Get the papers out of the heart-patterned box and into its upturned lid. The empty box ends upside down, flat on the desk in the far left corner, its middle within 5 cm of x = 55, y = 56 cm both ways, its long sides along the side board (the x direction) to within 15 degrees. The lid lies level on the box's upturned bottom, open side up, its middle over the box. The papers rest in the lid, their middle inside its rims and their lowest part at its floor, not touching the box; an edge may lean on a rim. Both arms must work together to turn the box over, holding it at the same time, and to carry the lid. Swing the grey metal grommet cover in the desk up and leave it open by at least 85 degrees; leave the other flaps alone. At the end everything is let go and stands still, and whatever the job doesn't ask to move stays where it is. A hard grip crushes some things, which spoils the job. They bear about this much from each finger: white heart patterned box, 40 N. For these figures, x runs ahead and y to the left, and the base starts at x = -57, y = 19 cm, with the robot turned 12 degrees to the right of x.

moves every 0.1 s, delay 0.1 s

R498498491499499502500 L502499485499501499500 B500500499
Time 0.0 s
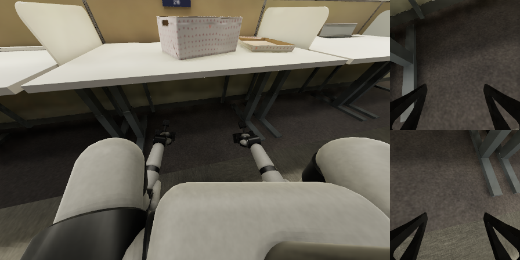C546 R586655383515566574597475503090e576602265 L446652385489564576598519498090e455603264

R495497480498498504500 L503499469497502497500
R493498475497497505500 L503502460496502496500
R495504472496497505500 L502508457494502496500
R495502472496498505500 L503505458495502496500
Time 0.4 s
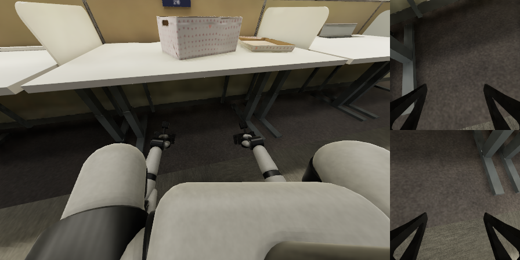C546 R584652376509568573598480507090e578604259 L448649373493567574599516495090e453605255

R495499474496498504500 L503502460496503497500
R493499474496497505500 L503503459496503497500
R494499474497497505500 L504503458495503496500
R495500474497497505500 L505503460495502496500
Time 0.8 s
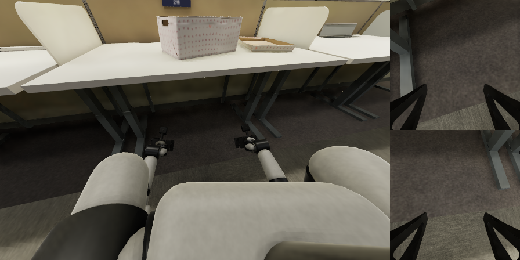C546 R583650367504570571598485510090e581605251 L449648359498569572599512491090e450606242

R493500474496497505500 L504502460495502496500
R494497475496498504500 L505502459495503496500
R494495477497498504500 L505501459496503496500
R494493477497498505500 L506497460496503496500
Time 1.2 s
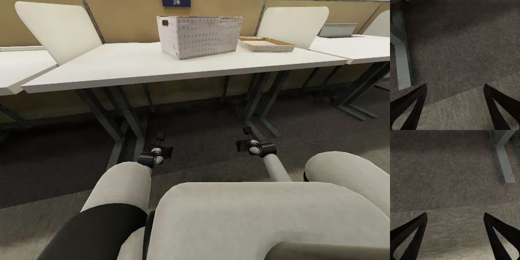C546 R581647359498573568599490513090e583605244 L450646345503572569599508488090e448605229

R493491477497497505500 L506493461495503496500
R493489479497497504500 L506490464496503497500
R493478477497497504500 L506478467496503497500
R493466475497497505500 L499469470496504498500
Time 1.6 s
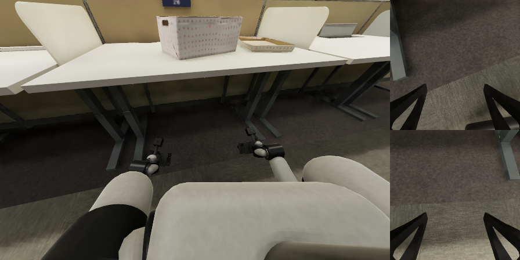C546 R579641351493575565599495516090e584603239 L453642332510574566599501485090e439595221

R494475485498498503500 L499472477496502500500e428417510
R495471490498499502500 L500464482496503499500e446414514
R497478494 L504476487496501501500
R498462496 L500468493498503501500
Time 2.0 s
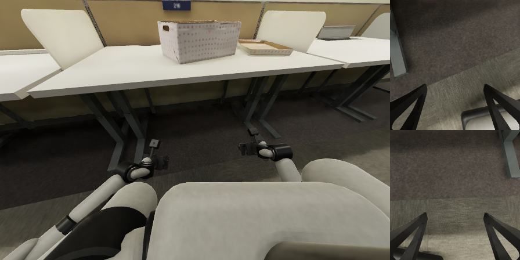C546 R578632350490576564598498518090e586598239 L452632330512575565598501481090e420573224

R499474496 L503475493498498500500
R498464496e506465499 L499461500500502500500
R498475497e507464498 L502475495498498499500
R500486498 L501481500500498503500
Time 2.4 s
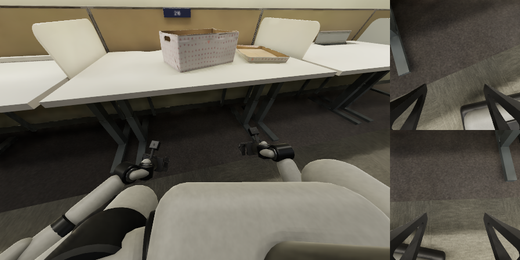C546 R577635349490576564598499517090e584602238 L451635330514575564598500479090e416576226

R500473499 L502475495499499499500
R500477497 L498469501500498500500
R500461499 L498461503500501500500
R500472499 L503476494498498499500
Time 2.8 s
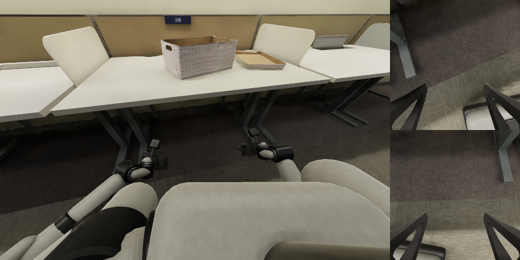C546 R579639348489576564598499518090e589603237 L455639326513577563598498482090e420578224

R499462499 L498460502501501500500
R500472500e506465500 L502473496499498500500
R499462499e507465502 L499462500500501500500
R501472499 L502474495498497501500
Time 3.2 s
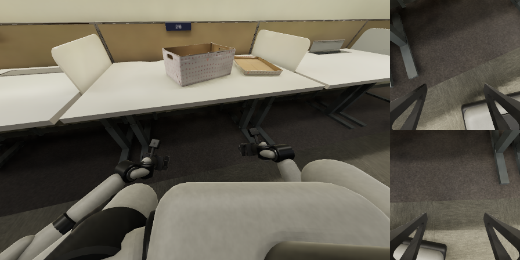C546 R578636347489576564598499518090e588600237 L453636327514576563598498481090e417574224

R499461500 L499461501500501500500
R500471501 L502474496499499499500
R500483500 L501481500500498503500
R500492501 L503496494498497501500
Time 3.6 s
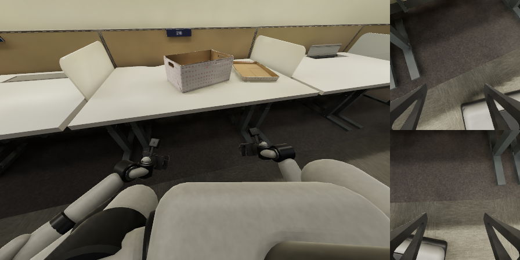C546 R580635350489576564598499519090e592600239 L456637328512577563598500481090e420575226

R500497498e504487500 L499491501
Re504494500 L497493503
hold
hold
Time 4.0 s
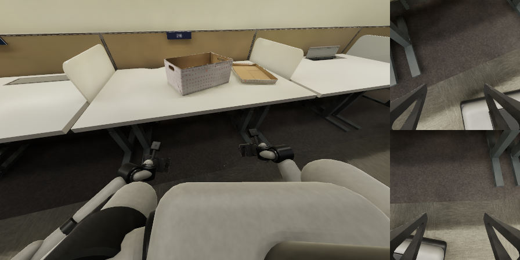C547 R576641347490576564598498518090e588603236 L451641327511576564598500482090e419582222

hold
hold
hold
R500493500e501491500 L500492500e501493500
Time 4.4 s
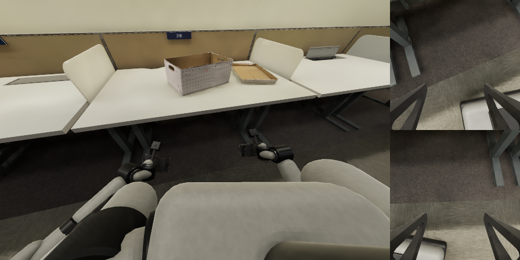C546 R576640351489576564598499518090e588600240 L451640331512576564598500482090e419579226

R500485500e501484501 L500485500e501486501
R501479500e501479501 L499480500e501481501
R501476501e501478501 L499478500e500479501
R501476501e500477501 L500478500e501479501
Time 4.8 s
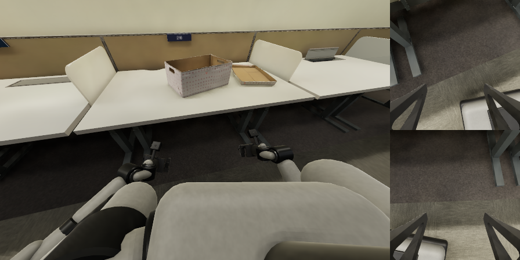C547 R580642345489576564598499518090e592603234 L455641325512576564598500482090e422582221

R501475501e500477501 L500478500e501478501
R501475501e500477501 L500478500e501478501
R500476501e500477501 L500478500e500478501
R501476501e500478501 L500478500e501479500
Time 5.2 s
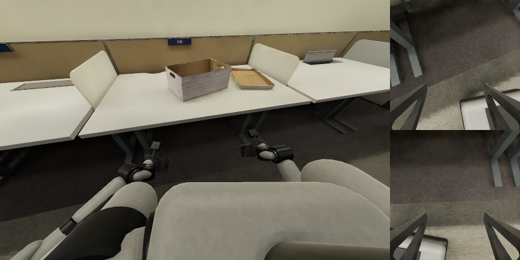C547 R578642346489576564598499518090e589603235 L453642326512576564598500482090e420582222

R501476501e500478501 L500478500e501479500
R501476501e500477501 L500478500e501479500
R500475501e500477501 L500478500e500478500
R500475501e500477501 L500478500e500478501
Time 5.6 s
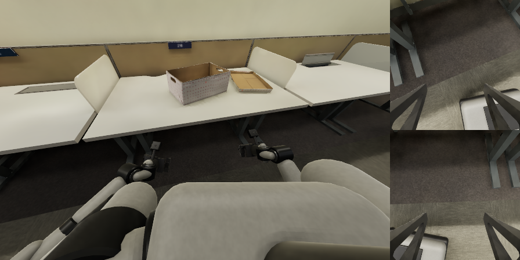C546 R578639349489576564598499518090e590600238 L453639329512576564598500482090e420579225

R501476501e500477501 L500478500e500478501
R501476501e500477501 L500478500e501478500
R501476501e500477501 L500478500e501479500
R500476501e500478501 L501477500e500478501
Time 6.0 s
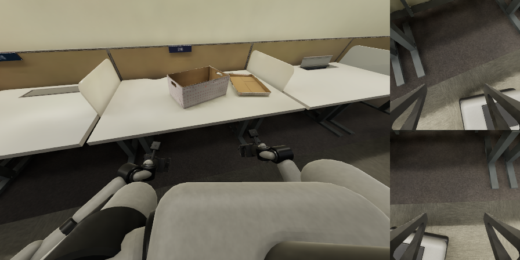C546 R580640348489576564598499518090e593601237 L456640328512576564598500482090e423580224

R500476501e500478501 L501477500e500478501
R500476501e500477501 L500478500e500478500
R501475501e500477501 L500478500e501478500
R501476501e500477501 L500478500e501478500
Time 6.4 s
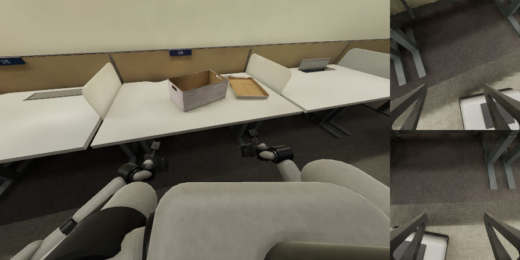C546 R579641348489576564598499518090e591602237 L454641327511576564598500483090e421581223

R501476501e500478501 L500478500e500478500
R501476501e500478501 L500477500e500478501
R501476501e500478501 L500478500e500478500
R501476501e500477501 L500477501e501478500
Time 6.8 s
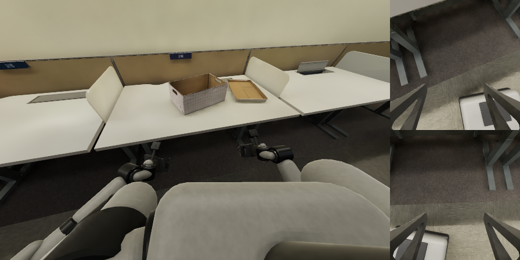C546 R578641347489576564598499518090e590602236 L453641326511576564598500482090e420581222

R501475501e500477501 L500477500e501478500
R500475501e500477501 L500477500e500478500
R500476501e500478501 L500478500e500478500
R501476500e500478501 L500478500e500478501
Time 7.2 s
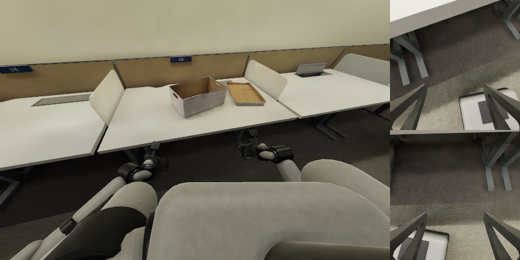C546 R578639344489576564598499518090e591600233 L454638323511576564598500482090e421579219

R501476501e500477501 L500478500e500478500
R501477500e500477501 L500477500e501478500
R500476500e500477501 L500477500e501478500
R500476501e500477501 L500478500e500478500
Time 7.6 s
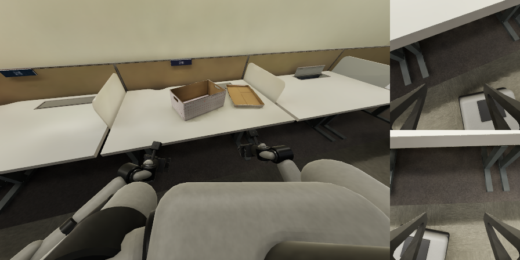C546 R578640349489576564598499518090e590601238 L453639329512576564598500482090e420580225

R501476501e500478501 L500478500e500478501
R501476501e500477501 L500478500e500478501
R500476501e500477501 L500478500e501479500
R501476501e500477501 L500477500e501478500
